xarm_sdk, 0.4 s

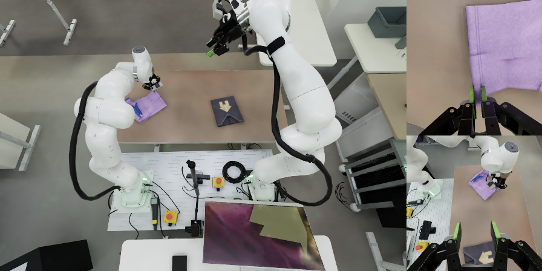R 435 -70 549, 0 71 -71, 100 -1 0, 52. L 606 297 65, 1 -1 -100, -63 78 -1, 12. Camera -240 -25 1150, 41 -1 -91, -3 -100 0
right.set_servo_cartesian([434.6, -69.9, 549.2, -179.8, -45.0, 89.4])
right.set_gripper_position(505)
left.set_servo_cartesian([606.3, 297.4, 64.6, -179.6, 0.0, -141.3])
left.set_gripper_position(114)

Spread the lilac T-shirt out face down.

right.set_servo_cartesian([434.9, -58.5, 547.0, -179.7, -45.0, 89.3])
right.set_gripper_position(509)
left.set_servo_cartesian([599.1, 296.4, 112.5, -179.9, 0.0, -141.2])
left.set_gripper_position(5)
